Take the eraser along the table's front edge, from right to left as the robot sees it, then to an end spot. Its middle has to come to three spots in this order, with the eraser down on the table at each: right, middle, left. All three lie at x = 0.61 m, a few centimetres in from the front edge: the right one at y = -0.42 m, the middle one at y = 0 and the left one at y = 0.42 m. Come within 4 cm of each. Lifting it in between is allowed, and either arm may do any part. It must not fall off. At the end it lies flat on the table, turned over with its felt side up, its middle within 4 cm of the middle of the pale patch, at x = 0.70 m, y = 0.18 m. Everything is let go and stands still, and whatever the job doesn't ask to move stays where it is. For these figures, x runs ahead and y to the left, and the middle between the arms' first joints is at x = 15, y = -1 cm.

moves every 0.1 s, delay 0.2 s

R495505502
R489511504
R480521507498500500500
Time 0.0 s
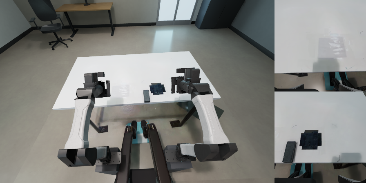C551 R566645366496564576600499506074 L442648361497567574600500504074

R472532508497500500500
R471536508496502500500
R472539511496503501500
R473539513496504501500
R472541515496504500500
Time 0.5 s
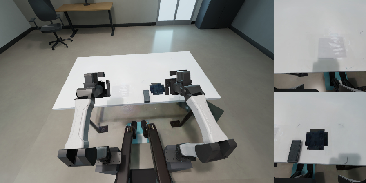C551 R555653368493565576599499510074 L442648361497567574600500504074

R480533512497504500500
R479533511497504500500
R478533511497504500500
R472538512497504500500
R477536509496503500500
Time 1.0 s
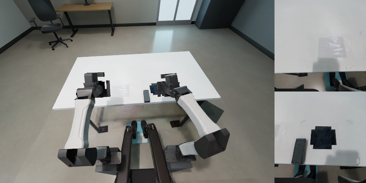C551 R546662372494566575600500509074 L442648361497567574600500504074

R479537508496503500500
R478536509496504500500
R472539510497503500500
R477536507496502499500
R481535506496503499500
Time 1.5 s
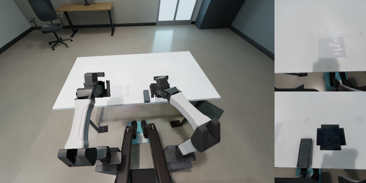C551 R535672376493568573600500509074 L442648361497567574600500504074

R484531506497503499500
R484529506497503499500
R484529504497502499500
R487526502497502499500
R490521502498502500500
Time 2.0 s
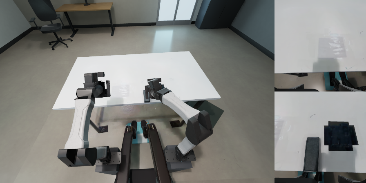C551 R527681379494570571600500509074 L442648361497567574600500504074

R492519501498502500500
R493519501497502499500
R493520500497502499500
R493521500497502498500
R493518500497501499500
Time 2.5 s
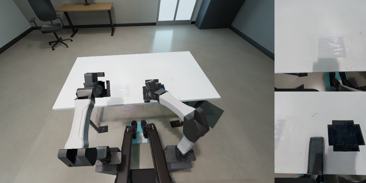C551 R524684380494570571600501508074 L442648361497567574600500504074

R495516500498501499500
R497513500
R498511499
R498512499497501499500
R499512498497501499500
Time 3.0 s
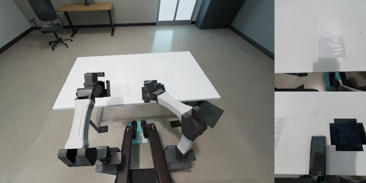C551 R522686381494570571600501508074 L442648361497567574600500504074

R499512498497501498500
R499510498498501499500
R499506498
R500503498
R502502499
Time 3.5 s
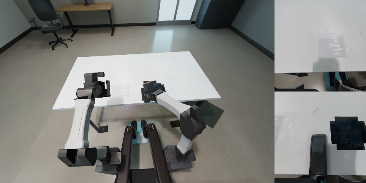C551 R521689380495571570600500507074 L442648361497567574600500504074

R501502499
R501502499
R501502499
R501502499
R501502499
R501502499
R501502499
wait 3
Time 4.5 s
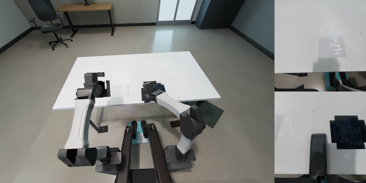C551 R522689380495572570600500507074 L442648361497567574600500504074

hold
R499502503
R498504506
R497509512
R495513517
R494513521
R492509523
R493503523503500502500
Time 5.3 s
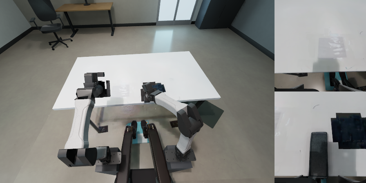C551 R521696382497574567600498507074 L442648361497567574600500504074

R494499522504499502500
R495499520504499502500
R496500518504499502500
R496499515503499502500
R496498514503498502500
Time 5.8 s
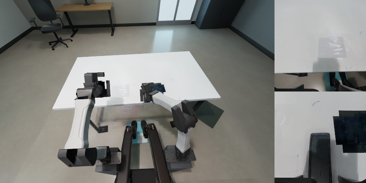C551 R520701386497574568600498506074 L442648361497567574600500504074

R496498513503498502500
R496499513503498502500
R497499512502498502500
R497500511
R498500510
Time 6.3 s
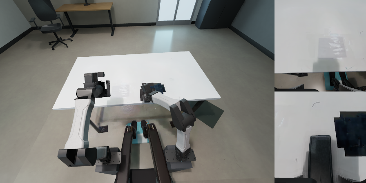C551 R519703389497573569600499506074 L442648361497567574600500504074

R497498509
R497496508
R497496508
R497496508
R497496508
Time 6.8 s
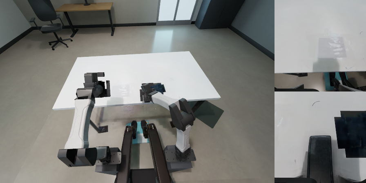C551 R520704389497573568600499506074 L442648361497567574600500504074

R497496507
R497496507
R498496505
R499497502
R499497500
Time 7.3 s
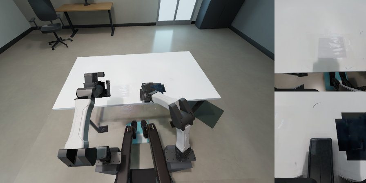C551 R519704391495572569600500507074 L442648361497567574600500504074

R500498500
hold
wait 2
R500499499500500500460
R500499499500500500460
R500499499500500500460
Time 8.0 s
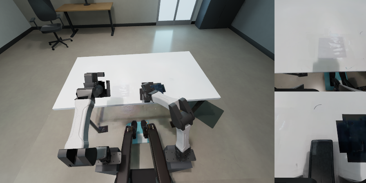C551 R519704392495572569600500508061 L442648361497567574600500504074

R500499499500501500460
R500499499500501500460
R500499499500500500460
R504494499
R507488500
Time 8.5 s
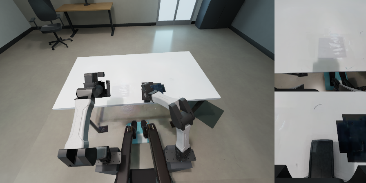C551 R519704392495572569600500508042 L442648361497567574600500504074

R518477500
R529466500
R539466500
R544470500502500500490
R543480498
R543494493
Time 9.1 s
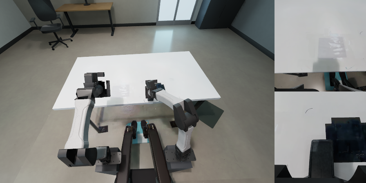C551 R530695394496571570600501505042 L442648361497567574600500504074

R543504490497497499490
R543506491497497499490
R531503494499497500490
R530499495501497500490
R531497496502496501490
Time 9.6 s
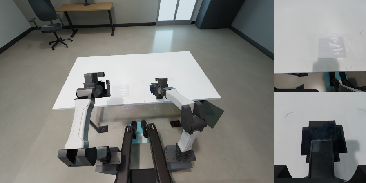C551 R549695393499573568600499502042 L442648361497567574600500504074

R537496497502496501490
R530496498502497501490
R532497499502497500490
R531498497502496500490
R535499497502496500490
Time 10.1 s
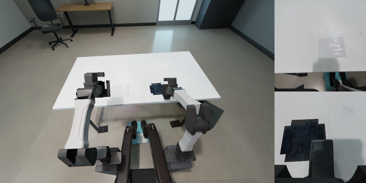C551 R564694393499573568600500501042 L442648361497567574600500504074

R529498496502497500490
R532498497502497500490
R532498497502496500490
R536498498502496500490
R528498499502497500490
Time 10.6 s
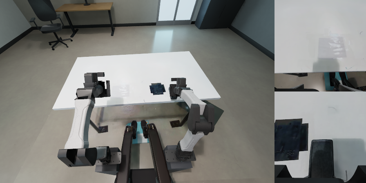C551 R578695393498573568600500502042 L442648361497567574600500504074

R530499500502497500490
R531499501501496500490
R536499503501496501490
R530502502500497501490
R531507499499497501490
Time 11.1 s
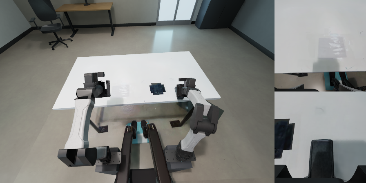C551 R593693393499571570600500502042 L442648361497567574600500504074

R528511497498496501490
R524510499498496501490
R517511499498496501490
R510512499498497501490
R502514499498497501490
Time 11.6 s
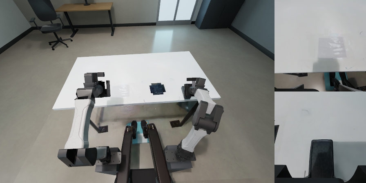C551 R607694393499571571600500501042 L442648361497567574600500504074

R499516499498497501490
R497517500
R497518500
R498520500
R497522498
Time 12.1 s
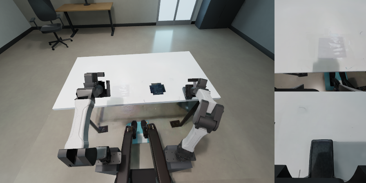C551 R608696393498571570600500503042 L442648361497567574600500504074

R497524498
R497523498
R497520498
R497519498
R497519498
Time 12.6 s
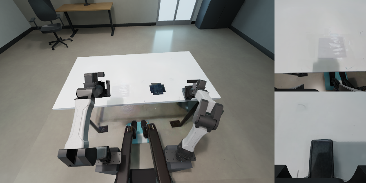C551 R608700393498571570600500503042 L442648361497567574600500504074

R497518498
R497518498
R497516498
R497514498
R497513497
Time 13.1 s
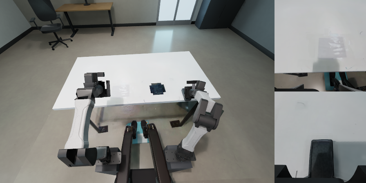C551 R608702393498571570600500503042 L442648361497567574600500504074

R496513497
R496514496
R497512496
R498508498
R498505498
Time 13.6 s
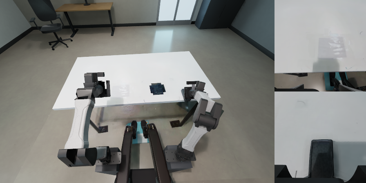C551 R608704393497571570600500504042 L442648361497567574600500504074

R498505498
R499504497
R499504497
R499504497
R499504497
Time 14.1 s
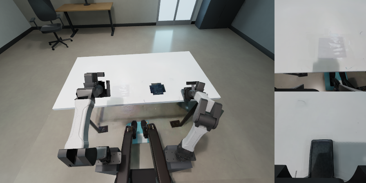C551 R608704393497571571600500505042 L442648361497567574600500504074

R499504497
R499504497
R499504497
R499503497
R499503498
R496497498
R493491498
R483479498
R474466498
R460464497
R452463498
R455464500503502500490
R460468501505504499490
R464471502506505498490
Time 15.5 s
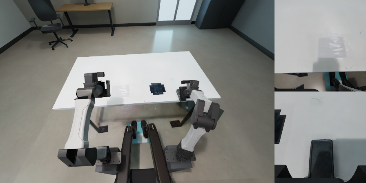C551 R592702391492575565600503509042 L442648361497567574600500504074

R463471504507505498490
R472470507509505498490
R471469508509505498490
R470470509510505498490
R464470510510505498490
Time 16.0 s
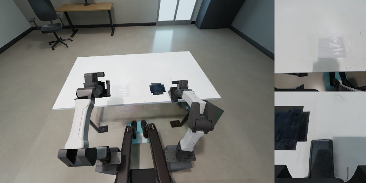C551 R576702389491578563599503510042 L442648361497567574600500504074

R468469510511504499490
R468469510510504500490
R468470510510505500490
R463470510510505500490
R467470510510504501490
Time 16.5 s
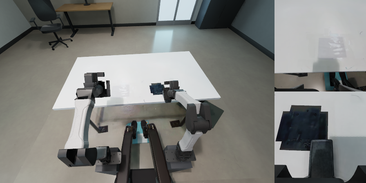C551 R562702388493578562599500510042 L442648361497567574600500504074

R466470511510504502490
R465470512510505502490
R460470513510505501490
R464471515510504502490
R464472516510505502490
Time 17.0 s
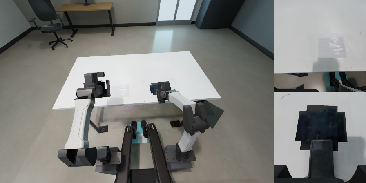C551 R546701386493578563599499512042 L442648361497567574600500504074

R465474515509506502490
R460473515509506502490
R464473515509505502490
R462472513509504503490
R462473513509505503490
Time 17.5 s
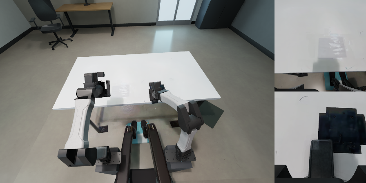C551 R530701386493577563599498513042 L442648361497567574600500504074

R458473513509505503490
R463474513509505503490
R461474512508504504490
R462475512508505504490
R461474513508505504490
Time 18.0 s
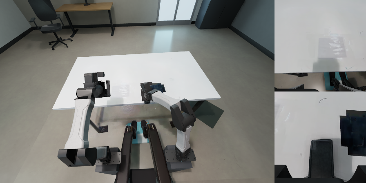C551 R516701386493577564599497514042 L442648361497567574600500504074

R466477511508504504490
R474480510508504504490
R486482511507505504490
R492484513507505504490
R493485514507504504490
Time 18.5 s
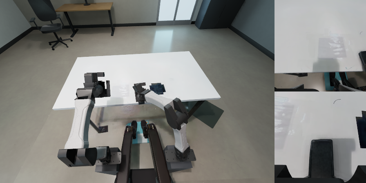C551 R505703386494576564599497513042 L442648361497567574600500504074

R494488513507503504490
R494491512507503503490
R494494511507503503490
R495497510506503503490
R495499508505502503490
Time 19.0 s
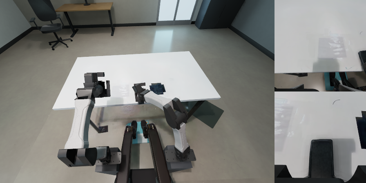C551 R505703387494575566599498512042 L442648361497567574600500504074

R495498507504502503490
R496501505503502502490
R496503504503502502490
R497503503502502502490
R497503502
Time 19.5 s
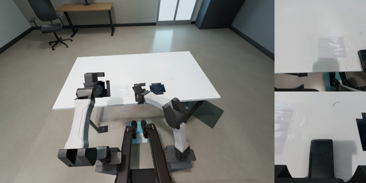C551 R504704389494573568599499511042 L442648361497567574600500504074

R497504502
R498504501
R498504501
R498504501
R498504501
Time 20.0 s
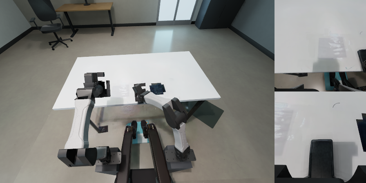C551 R504704389493572569599499511042 L442648361497567574600500504074

R498504501
R498504501
R498504500
R498504500
R499504500
R499504499
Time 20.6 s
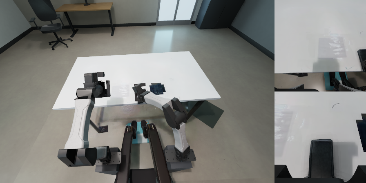C551 R504704389494572570600500510042 L442648361497567574600500504074

R499504499
R499504499
R499504499
R498496500499500502490 L502502502500500497500
R498488501499500503490 L505503505500500495500
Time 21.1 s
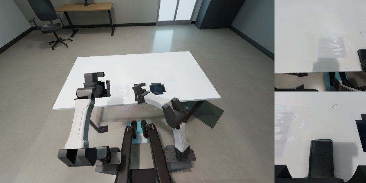C551 R504704390494571570600500509042 L442648361497567574600500504074

R496473504499500508490 L510507510500500489500
R495459507499500512490 L515510515500500484500
R493456507499499513490 L514511515500500485500
R493453510501500518490 L518515518499501482500
R492450512503500524490 L522517519499501478500
R490449512504501529490 L525518523499501475500
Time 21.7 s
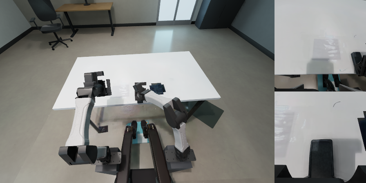C551 R503702389489575565599508508042 L446650364506566575599487503074

R490446513506501533490 L526519524499501473500
R488445513507501535490 L528517525499501472500
R486444513508500536490 L528515525500501472500
R484442514509500536490 L528514525501501472500
R483441514509500536490 L528513525501501471500
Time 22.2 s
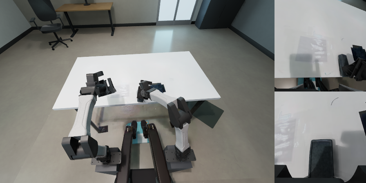C551 R503700391470572562593537502042 L454657372525563574591459504074

R483439514509500537490 L527512525501501471500
R483438514510500537490 L527511526501501471500
R485436514510500537490 L526510526501501472500
R485435514511500536490 L526509525501501472500
R486433514511500536490 L526509525502501472500
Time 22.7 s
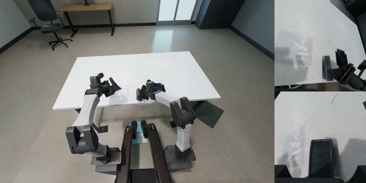C551 R501698393449560562574568495042 L463663380544552573574432504074

R487432515512500536490 L527508524502501472500
R488433516512501536490 L527508524502501471500
R490436516512501536490 L528506524502502471500
R491442515511501535490 L529505522502502472500
R493447513510501532490 L527503519502503475500
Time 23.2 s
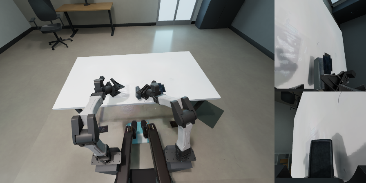C551 R498691395433537565543590492042 L470670390557536574548413506074

R495448511511501526490 L522499515503502479500
R496446511512501523490 L517497512503502482500
R497445510512501521490 L515497509503502485500
R499448509512501519490 L513500507502502487500
R500453508511501517490 L513504505500502489500
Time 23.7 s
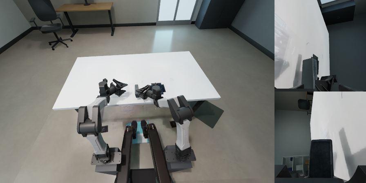C551 R496687398428519566516598490042 L477672397564520575526404503074

R501457507510501515490 L512506503499502490500
R502459506510501511490 L510506501499502492500
R502459506510501513490 L509507500499502492500
R501458506510501515490 L509508501498502492500
R501460506510501515490 L509509501498502493500
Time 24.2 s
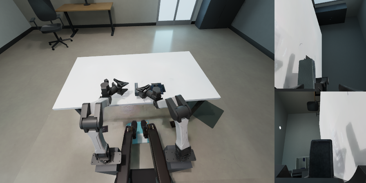C551 R495684399427509568503599490042 L480671399565511575516401501074

R502462505510501511490 L508510499497502495500
R502461504510501508490 L507508497498502497500
R502460504511501506490 L505506497498502498500
R502462504511501504490 L505507497498502498500
R502464504511501504490 L505508497498502498500
